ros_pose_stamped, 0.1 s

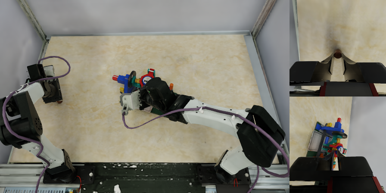R 309 1 163, 61 59 -53, 62 6 78, 10. L 345 415 27, 49 11 -87, 23 -97 1, 25. Camera -167 -35 953, 49 4 -87, 1 -100 -4
right_pose: {position: {x: 0.3094, y: 0.0010, z: 0.1630}, orientation: {x: 0.493, y: 0.723, z: 0.475, w: 0.097}}
right_gripper: {position: 0.0103}
left_pose: {position: {x: 0.3447, y: 0.4149, z: 0.0271}, orientation: {x: -0.959, y: -0.113, z: -0.257, w: 0.027}}
left_gripper: {position: 0.0254}

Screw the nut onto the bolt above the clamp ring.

right_pose: {position: {x: 0.3114, y: -0.0029, z: 0.1585}, orientation: {x: 0.480, y: 0.723, z: 0.481, w: 0.128}}
right_gripper: {position: 0.0070}
left_gripper: {position: 0.0000}
